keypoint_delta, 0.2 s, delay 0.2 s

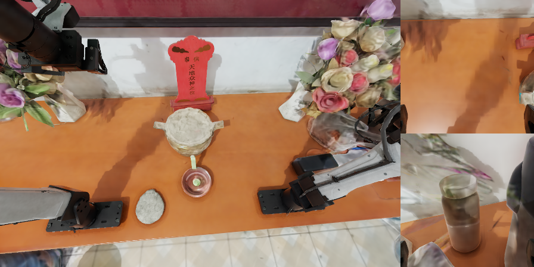R 617 381 348, 14 15 98, 99 6 -15, 97. L -273 249 334, -1 88 47, 100 -1 5, 98. Camera 566, 2 84 54, 100 -3 0

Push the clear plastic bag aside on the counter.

R502526546494499500501513497 L500500500
